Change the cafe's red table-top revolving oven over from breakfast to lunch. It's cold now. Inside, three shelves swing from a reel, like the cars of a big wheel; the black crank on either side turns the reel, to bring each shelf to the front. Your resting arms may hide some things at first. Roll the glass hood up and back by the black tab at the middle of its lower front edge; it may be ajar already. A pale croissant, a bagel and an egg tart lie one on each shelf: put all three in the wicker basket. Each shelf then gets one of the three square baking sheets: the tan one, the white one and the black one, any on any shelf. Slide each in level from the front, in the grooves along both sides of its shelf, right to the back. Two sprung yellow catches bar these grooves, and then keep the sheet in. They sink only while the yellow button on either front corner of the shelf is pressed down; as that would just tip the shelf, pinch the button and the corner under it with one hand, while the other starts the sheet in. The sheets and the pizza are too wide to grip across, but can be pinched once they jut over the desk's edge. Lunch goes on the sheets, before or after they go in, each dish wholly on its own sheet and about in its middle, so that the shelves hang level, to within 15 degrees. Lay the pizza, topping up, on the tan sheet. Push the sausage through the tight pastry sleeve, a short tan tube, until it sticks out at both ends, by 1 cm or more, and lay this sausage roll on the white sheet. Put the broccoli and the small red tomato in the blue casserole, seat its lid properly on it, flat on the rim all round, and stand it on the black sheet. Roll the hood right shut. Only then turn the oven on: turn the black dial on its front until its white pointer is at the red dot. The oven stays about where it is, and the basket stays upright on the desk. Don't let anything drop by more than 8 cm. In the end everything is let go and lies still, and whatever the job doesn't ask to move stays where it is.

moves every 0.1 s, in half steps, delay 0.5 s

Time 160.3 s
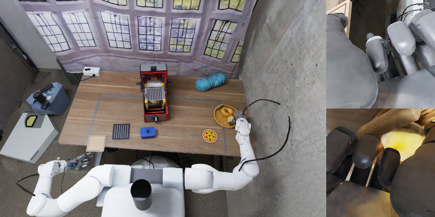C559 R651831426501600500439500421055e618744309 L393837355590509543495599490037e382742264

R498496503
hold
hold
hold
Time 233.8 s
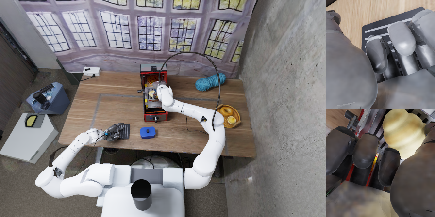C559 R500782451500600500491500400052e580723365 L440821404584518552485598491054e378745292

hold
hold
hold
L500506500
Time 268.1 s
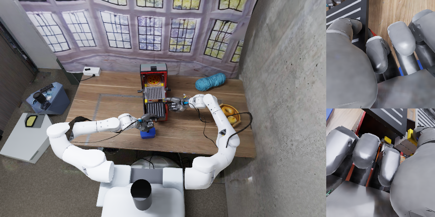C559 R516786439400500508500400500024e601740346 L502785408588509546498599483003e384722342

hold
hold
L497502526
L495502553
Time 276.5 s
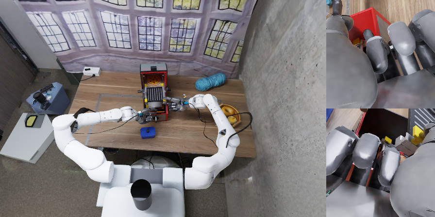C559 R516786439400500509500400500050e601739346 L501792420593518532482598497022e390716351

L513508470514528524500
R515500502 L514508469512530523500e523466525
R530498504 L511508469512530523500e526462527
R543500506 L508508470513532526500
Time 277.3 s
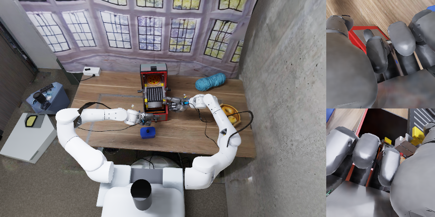C559 R518786438400500508500400500050e602737346 L505796409589545499457585530022e396709358

R542514503506508501505 L506510473507530527500e555450529
R538510506508510502505 L507510476507530527500e562446529
R535514504510512503500 L504510477507532527500
R532514505512512503505 L501512478505530528500
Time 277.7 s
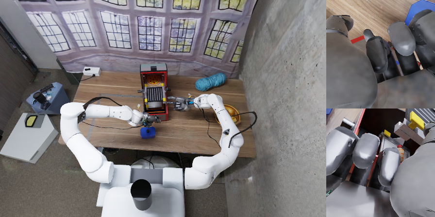C559 R526785440401498511502400497050e605736343 L507798402578561485451574546022e403703363

R532516505511512502505 L502514476502530529500
R532516505511514502506 L499520478493526528500e581458516
R532514505511514502500 L494522483488520528500e584462514
R531516502511512502505 L473522494496520530500
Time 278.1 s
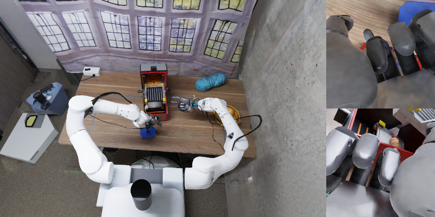C559 R533786442402495518503400491056e610736337 L508800396560575472450562560022e414695369

R530514504511512502500 L464520495502522529500
R530514504511512502505 L464516491507526527520
R530514504512512500500 L468510488513528526520
R530514504512514500505 L472506484517528523521
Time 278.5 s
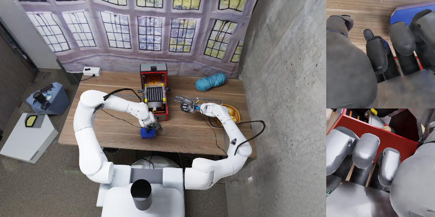C559 R540788444404492526503402482062e614738330 L508804391538583459450555567022e428690372

R529514505512514500500 L472504481518530524514e556468491
R530516504511514497505 L471504483517530526516e568462486
R530516504511512497500 L469502486517528526512
R529514503511512497505 L469500489517526526516
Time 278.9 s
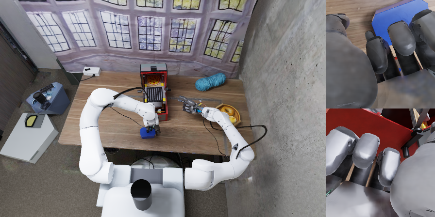C559 R546790446407488534502404473068e616739324 L502807389514590459454542578040e439686373

R528514504511514497500 L471502486516526528511e591472470
R516512500505508499500 L483502490511516518505e575468470
R514512499504506498500 L482498499511512518511
R519506504506508497500 L478498501511512520511
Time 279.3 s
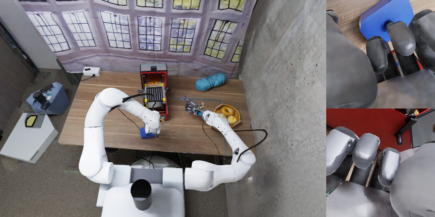C559 R552791447410486541498407464073e617741320 L497808386491595470465525590062e451681371

R519508504506508497500e495518485 L484500495510514519505
R510508499e495516488 L488498500505508512500e545490475
R511508502503506499507 L488498500505508512511e544490472
R514508504504508498507 L486496504510510515511
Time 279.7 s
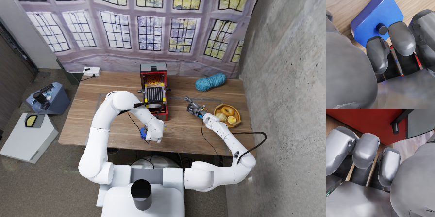C559 R556793448413484546495409459076e617743317 L493809383474595480474513596078e465677367

R512508503505506499500 L487500499509510517505
R512508500505506499500 L488500497508510518500
R509508501 L491500499505506512500
R503506499
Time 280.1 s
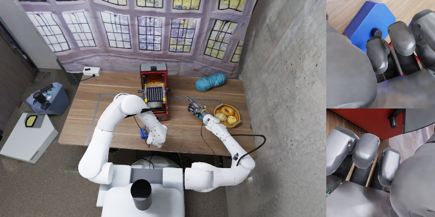C559 R559793449415484550491411456079e617745315 L491809382464592486481507598088e474677363

R500502500 L498500503
L498500503
L496500502
hold
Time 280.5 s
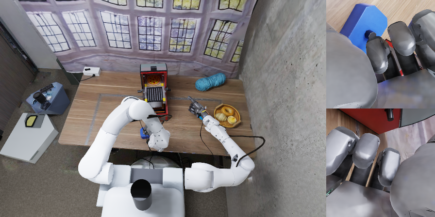C559 R561794450417483553488412454082e616746314 L489809381454588493486500599092e480678359

hold
hold
hold
L491508527
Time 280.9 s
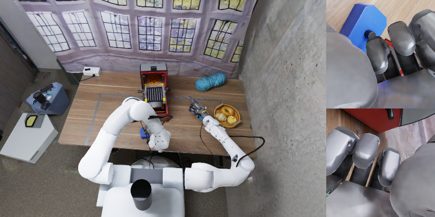C559 R561794450417483553488412454082e616746314 L489809381453588494486500599092e481678359

L484514555
L476516562
L478534550
L482548538e472552532
L486544524e471552530
L492542507
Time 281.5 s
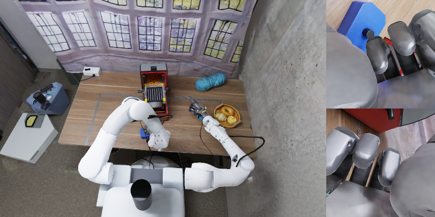C559 R561794449417483553488412454082e616746314 L488810387453588494488500599092e479680360

L498540499
L499534497
L501528498
L502520501e491526508
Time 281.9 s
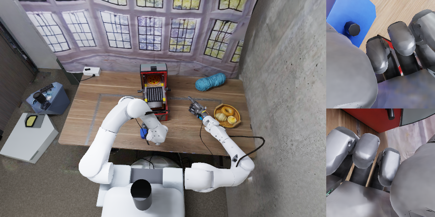C559 R561794450417483553488412454082e616746314 L485817396453588495487499599092e475687365

L502518501e488524509
L502518497
L502516497
L500516500
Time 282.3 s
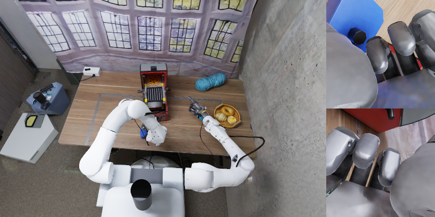C559 R561794450417483553488412454082e616746314 L484823396453588494487500599092e474693367

L500514500
L503508499501500498460
L502502501501500498460
L502500501498500499460
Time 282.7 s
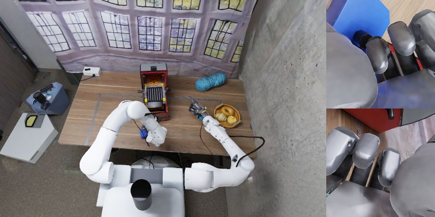C559 R561794450417483553488412454082e616746314 L484826396453588494486500599092e473697368

L502500501498500499460
L501500498500498500460
L501500498500498500460
hold
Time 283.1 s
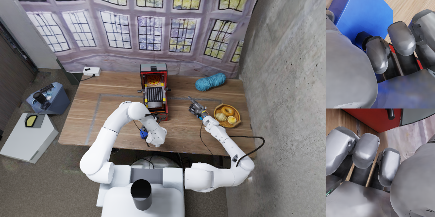C559 R561794450417483553488412454082e616746314 L484828396453588494487500599069e474699368

hold
hold
hold
hold
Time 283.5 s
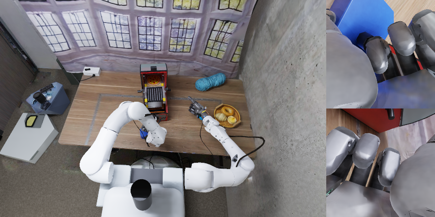C559 R561794450417483553488412454082e616746314 L484828396453588493486500599069e474699368

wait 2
L501470498
L501440498
L503418506503504499490
L503414511503506499490
L505416515501518498490
L511418520503528499490
